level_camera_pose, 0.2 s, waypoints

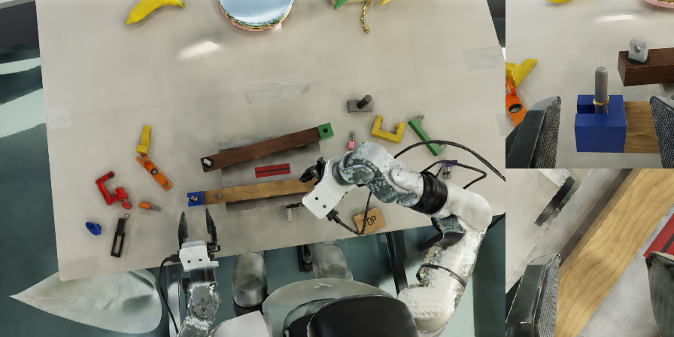R 121 709 74, -42 90 -14, -70 -23 67, 40. L -114 703 14, -16 17 97, 99 2 16, 42. Camera 833, 0 99 16, 100 0 0
R530677269458590486430477567040 L472676253484517597599502516042

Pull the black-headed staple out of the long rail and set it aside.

R534677267467593487418479554041 L472676253484517597599502516044
